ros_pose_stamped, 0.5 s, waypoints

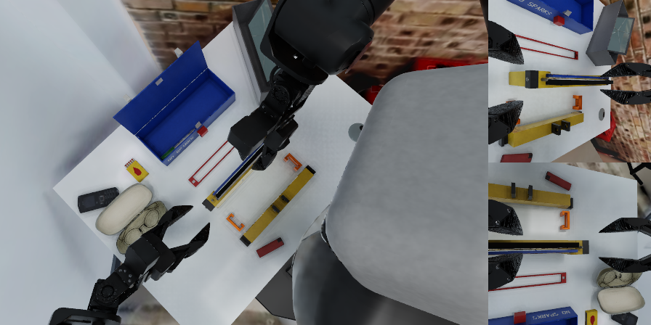R 267 -7 174, -2 44 -90, 100 1 -2, 24. L 267 166 129, -1 -82 -58, -100 0 1, 51. Camera 183 100 854, 13 -14 -98, -72 -69 0
right_pose: {position: {x: 0.2670, y: -0.0067, z: 0.1741}, orientation: {x: -0.687, y: -0.690, z: -0.154, w: 0.166}}
right_gripper: {position: 0.0242}
left_pose: {position: {x: 0.2672, y: 0.1662, z: 0.1288}, orientation: {x: 0.628, y: -0.628, z: 0.322, w: 0.327}}
left_gripper: {position: 0.0506}

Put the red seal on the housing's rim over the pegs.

right_pose: {position: {x: 0.3142, y: -0.0039, z: 0.1878}, orientation: {x: -0.681, y: -0.707, z: -0.123, w: 0.145}}
right_gripper: {position: 0.0445}
left_pose: {position: {x: 0.2391, y: 0.1316, z: 0.1709}, orientation: {x: 0.645, y: -0.643, z: 0.292, w: 0.292}}
left_gripper: {position: 0.0524}
